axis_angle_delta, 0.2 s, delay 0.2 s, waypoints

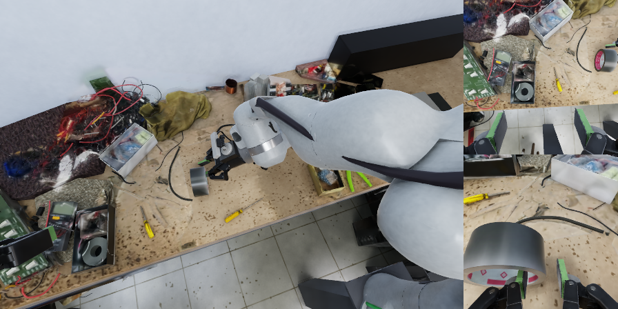R 541 83 45, 11 84 -53, 99 -13 0, 41. L 353 388 389, 47 -1 -88, 0 -100 1, 88. Camera 214 77 775, 43 -13 -89, -30 -96 0

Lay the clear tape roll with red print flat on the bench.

right rotation: -0.23 -0.74 0.63 0.3; gripper: 0.2
